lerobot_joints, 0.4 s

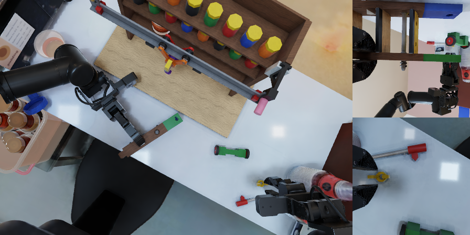R joints 10 -71 -2 -97 24 -25 78, 335 -472 71, 0 0 -100, 85 53 0, 24. L joints -41 33 -66 -70 82 64 -62, 268 -10 86, -38 -93 1, 1 1 100, 12. Camera 303 -47 840, 12 -4 -99, 47 -88 9
{"right_j1.pos": 10.3, "right_j2.pos": -71.0, "right_j3.pos": -2.3, "right_j4.pos": -97.4, "right_j5.pos": 24.3, "right_j6.pos": -25.3, "right_j7.pos": 78.4, "right_grip.pos": 23, "left_j1.pos": -40.9, "left_j2.pos": 33.0, "left_j3.pos": -65.7, "left_j4.pos": -70.0, "left_j5.pos": 81.8, "left_j6.pos": 64.5, "left_j7.pos": -62.0, "left_grip.pos": 12}

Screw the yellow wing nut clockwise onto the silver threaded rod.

{"right_j1.pos": 9.2, "right_j2.pos": -70.3, "right_j3.pos": -1.0, "right_j4.pos": -96.1, "right_j5.pos": 25.4, "right_j6.pos": -26.2, "right_j7.pos": 77.8, "right_grip.pos": 23, "left_j1.pos": -40.9, "left_j2.pos": 33.0, "left_j3.pos": -65.7, "left_j4.pos": -70.0, "left_j5.pos": 81.8, "left_j6.pos": 64.5, "left_j7.pos": -62.0, "left_grip.pos": 0}
